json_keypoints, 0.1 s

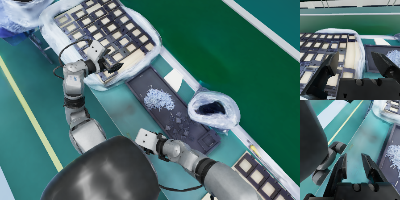R 105 69 86, -38 62 -69, 85 52 1, 34. L 209 382 139, 90 10 -42, 11 -99 -2, 78. Camera 107 16 663, 19 25 -95, 80 -61 0
{"right": {"points": [149.8, -5.7, 167.9, 81.5, 54.9, 85.6, 127.7, 83.2, 85.8]}, "left": {"points": [101.0, 369.8, 189.0, 214.5, 333.3, 137.8, 204.0, 431.1, 139.5]}}

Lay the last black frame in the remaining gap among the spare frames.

{"right": {"points": [149.8, -5.9, 167.8, 81.1, 54.6, 85.4, 128.4, 83.3, 85.7]}, "left": {"points": [84.3, 348.0, 193.3, 183.9, 288.7, 134.9, 193.5, 387.2, 135.1]}}
